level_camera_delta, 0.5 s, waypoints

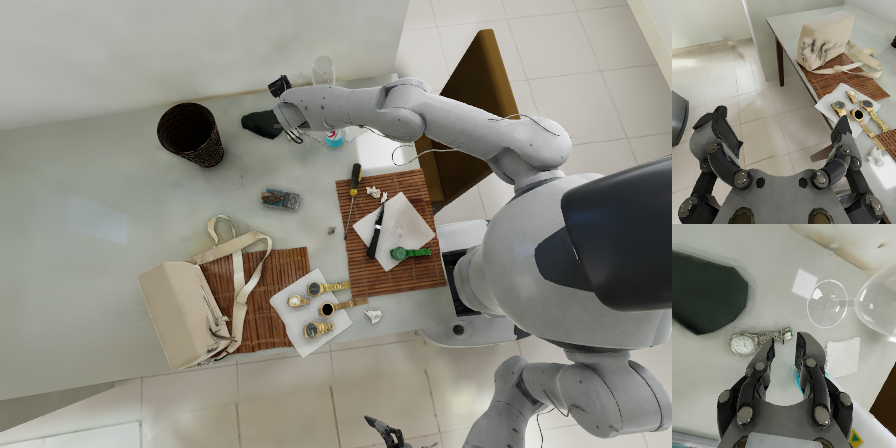R -122 948 628, -2 85 52, 86 -25 45, 27. L 44 773 -322, -95 27 14, 15 1 99, 121. Camera 1021, -1 97 24, 100 1 0

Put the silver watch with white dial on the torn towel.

R509537500498496504499
